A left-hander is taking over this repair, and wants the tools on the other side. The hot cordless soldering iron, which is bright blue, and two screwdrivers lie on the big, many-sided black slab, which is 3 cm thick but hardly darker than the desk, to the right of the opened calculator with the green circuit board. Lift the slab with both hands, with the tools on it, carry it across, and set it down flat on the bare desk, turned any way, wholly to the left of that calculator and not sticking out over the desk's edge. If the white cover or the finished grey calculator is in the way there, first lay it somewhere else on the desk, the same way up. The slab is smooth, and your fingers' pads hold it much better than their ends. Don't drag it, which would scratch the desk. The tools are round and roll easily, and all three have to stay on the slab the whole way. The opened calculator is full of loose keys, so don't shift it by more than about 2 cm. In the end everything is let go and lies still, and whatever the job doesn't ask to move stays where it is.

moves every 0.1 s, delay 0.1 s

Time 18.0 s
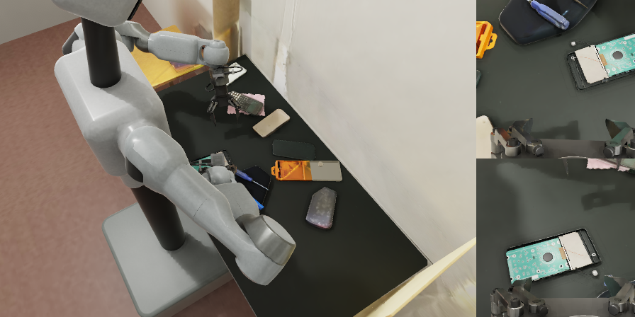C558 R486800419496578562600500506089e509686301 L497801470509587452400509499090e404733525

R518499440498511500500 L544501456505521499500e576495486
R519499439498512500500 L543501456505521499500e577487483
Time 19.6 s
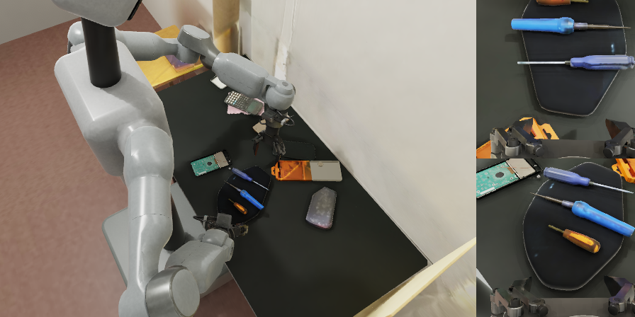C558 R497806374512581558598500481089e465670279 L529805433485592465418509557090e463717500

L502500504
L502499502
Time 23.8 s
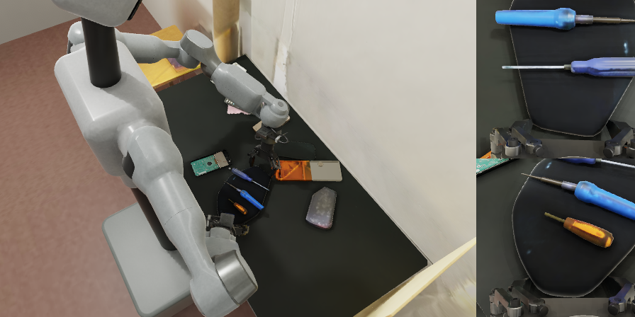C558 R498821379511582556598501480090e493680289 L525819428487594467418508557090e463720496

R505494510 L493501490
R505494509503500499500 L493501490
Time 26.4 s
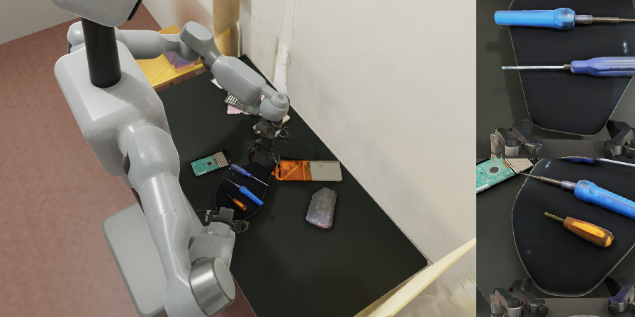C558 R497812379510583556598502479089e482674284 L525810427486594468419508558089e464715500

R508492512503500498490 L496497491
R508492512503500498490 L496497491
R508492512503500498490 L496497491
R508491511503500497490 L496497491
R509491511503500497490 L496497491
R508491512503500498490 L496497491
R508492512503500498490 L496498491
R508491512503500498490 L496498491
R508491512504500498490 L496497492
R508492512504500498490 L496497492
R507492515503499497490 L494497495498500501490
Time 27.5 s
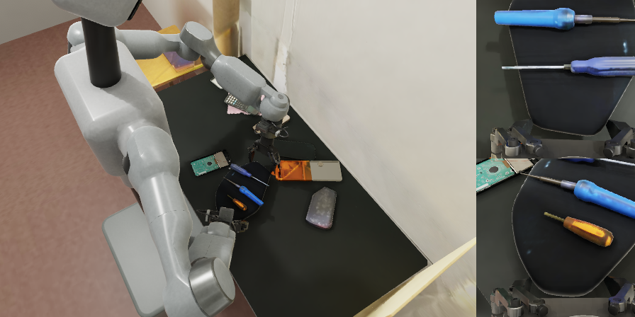C558 R497812379510582556598502479088e482674284 L525810428486594468419508558089e464715500

R506492517503499497490 L492497498
R505491522503498498490 L490497503498499501490
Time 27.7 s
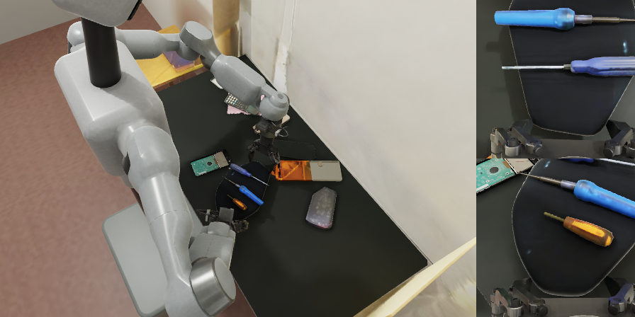C558 R497812380510583556598501480088e483674284 L524810429486593467418508557089e463715501

R504491525503497498490 L488497506498498500490
R503491532504495498490 L484496514498497500490
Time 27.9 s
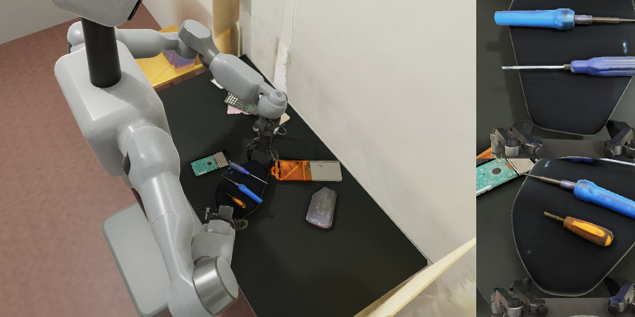C558 R496812382509583555598502482087e485675285 L522810432487593467417508555089e461715504

R501490537504494498490 L482496519499496500490
R499490543503493498490 L479496524499496500490
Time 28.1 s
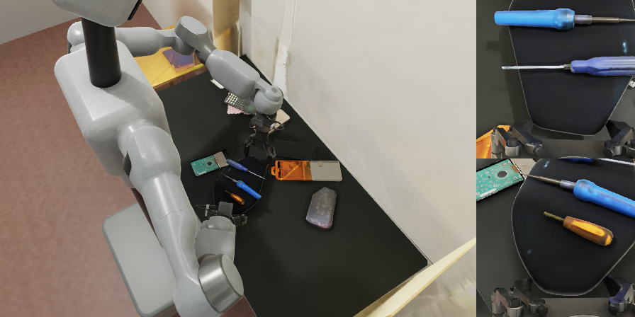C558 R495812386507583556599502485087e488677286 L519810437488593467415507552089e457714509

R497490547504493498490 L477496528498495500490
R495490552504491498490 L474496533498494500490
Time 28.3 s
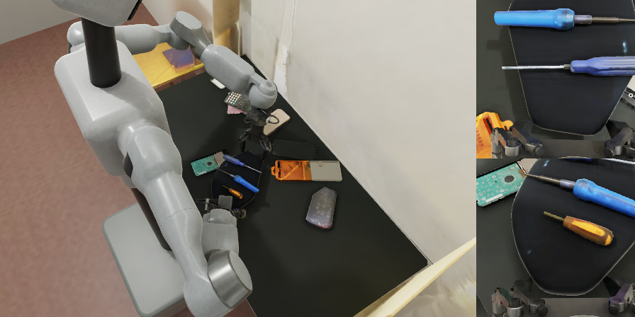C558 R494812393504583556599502489086e494680289 L515810445490594466412508548089e451714516

R494490553504491498490 L472496534498493500490
R493490555504490498490 L472496535498493500490
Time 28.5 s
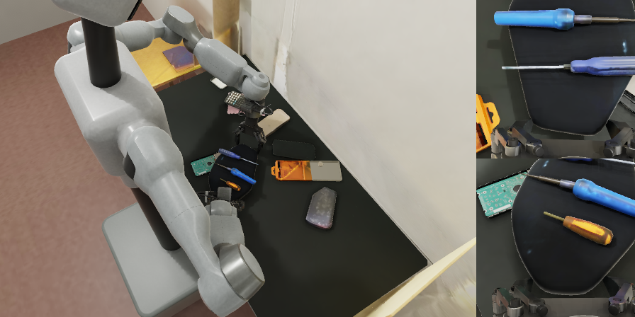C558 R492812400501583556600502495086e500684293 L510810454492594466410508542089e444712522

R493490555504490498490 L472497535498493500490
R492490556504490498490 L472497534498493500490
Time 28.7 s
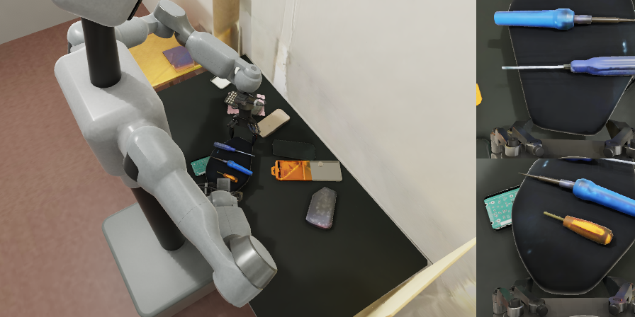C558 R490812408498583556600502501086e507688299 L505810463494593465407508537089e436711528

R492490556504490499490 L472497534498493500490
R492489557504490499490 L472497534498493500490e455500517
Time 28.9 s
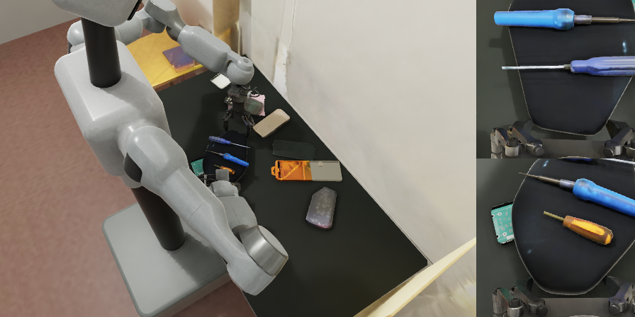C558 R488812417494583556600502507086e514692306 L500810472496593465405507531089e427710533

R492489557505490499490 L473497534498493499490e454501514
R491489557505490499490 L473497533498493499490
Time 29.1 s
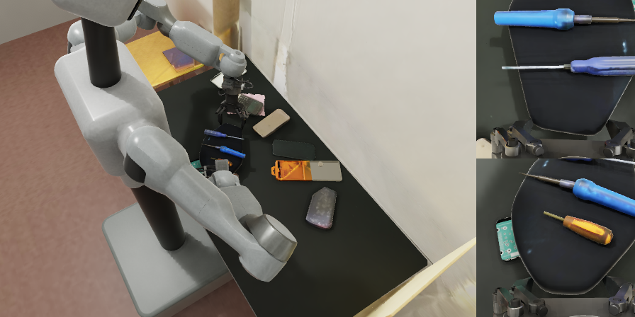C558 R486812425491583556599502513085e519695314 L494810481498593464404507525089e418709536

R491489557504490499490 L474496532499493499490
R491489557504490498490 L474496532499493500490
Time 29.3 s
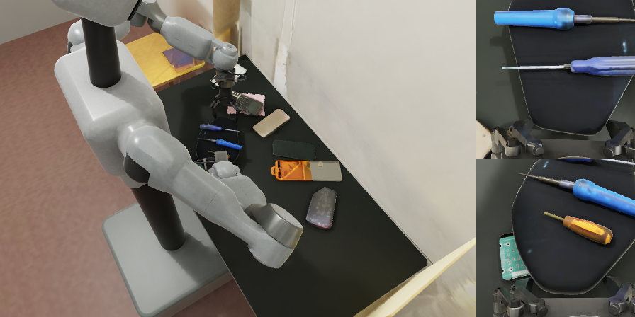C558 R484812434487583555598502519085e524698322 L489810490500594465402507519089e409708539

R490489558504490499490 L475497532498493499490
R490489558504490499490 L475497532497493499490e461496503
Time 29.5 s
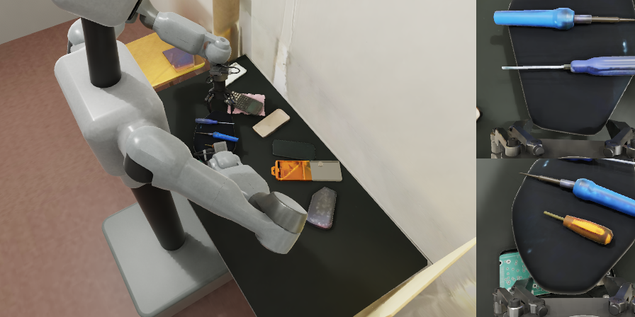C558 R482812442484583554597502525085e528701331 L484810499502594465401507514089e401706540

R490488558505491499504 L475497531498493499490e463497501
R490488556505491499500e514500554 L478496528498493499490
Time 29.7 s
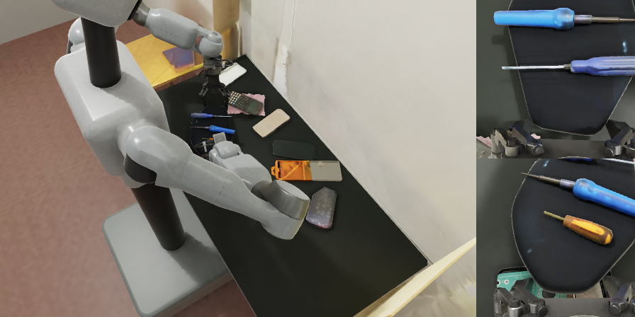C558 R480812451481583553595502531085e531703340 L478810507504594465401507508089e394704541

R491488554504491499500e513495554 L480497527498494499490
R492488550504492499490 L484497522498495499490
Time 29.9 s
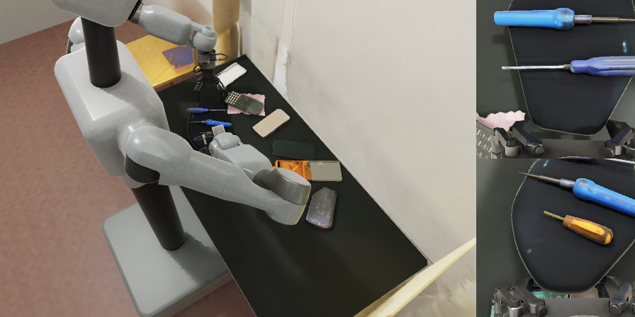C558 R478812458478583552593502536085e533703349 L473810515506594466400507503089e388703541

R492488545505493499504 L486498518498495499490
R493491538505495500500 L489502511497496499490
